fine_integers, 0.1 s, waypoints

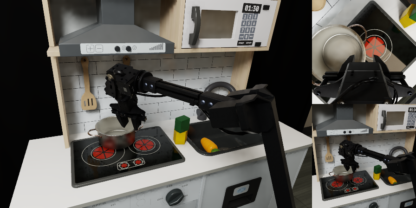R 381 150 147, 25 -27 -93, -74 -67 0, 32. Camera -94 294 419, 84 -38 -40, -40 -92 4
38142,15005,14669,26973,-11903,5166,3242

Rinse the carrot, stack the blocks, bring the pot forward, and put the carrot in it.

38958,13834,11297,27063,-11847,5330,3150
